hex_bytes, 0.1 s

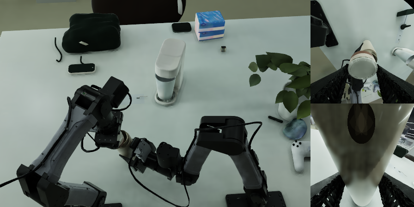R -99 1030 703, -84 11 53, 48 -30 83, 64. L -126 875 639, 11 96 24, 9 -25 96, 64. Camera 1123, 0 75 67, 100 0 0

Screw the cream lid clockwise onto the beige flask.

800800800800800800C2C8047FA82D805808805646
